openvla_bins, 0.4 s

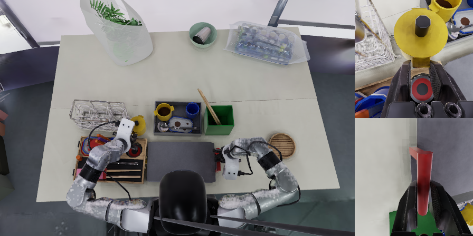R 157 159 1043, -34 34 87, -94 -14 -31, 15. L -171 63 1053, 22 -27 94, 94 32 -13, 22. Camera 1103, 0 -37 -93

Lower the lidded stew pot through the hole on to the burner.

128 128 128 128 128 128 0 119 160 116 128 131 136 0
